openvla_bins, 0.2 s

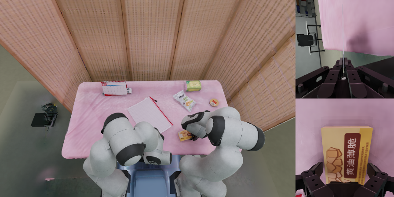R 329 285 1285, -21 56 80, 28 82 -50, 85. L -143 409 1140, -87 13 47, 46 52 72, 3. Camera 1256, 1 -52 -85

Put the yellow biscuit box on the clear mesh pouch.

128 128 128 128 128 128 254 128 128 128 128 128 128 1
